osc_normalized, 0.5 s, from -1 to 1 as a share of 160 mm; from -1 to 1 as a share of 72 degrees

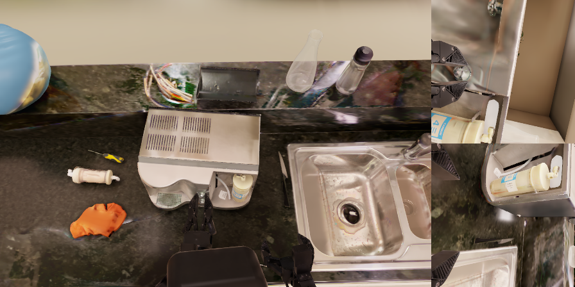R 268 -223 131, 80 13 -58, 14 -99 -1, 103. L 386 25 167, 100 -8 0, -8 -98 18, 25. Camera 37 -3 1291, 44 -2 -90, -2 -100 1

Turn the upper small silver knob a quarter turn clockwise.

[0.000, 0.000, 0.000, 0.000, 0.000, 0.000, -1.00, -0.001, -0.001, 0.002, 0.353, -0.031, 0.001, 0.73]
